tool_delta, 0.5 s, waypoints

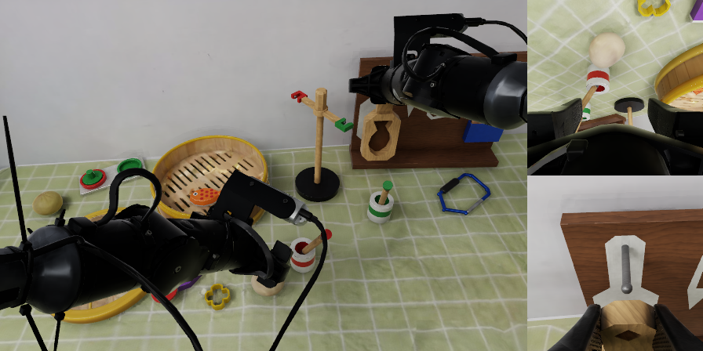R 182 337 541, 5 54 84, 100 0 -6, 26. L -32 433 309, 39 75 54, -80 -2 60, 76. Camera 539, -5 70 71, 100 7 0

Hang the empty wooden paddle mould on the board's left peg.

R501501500500500500489 L519508513500512497501
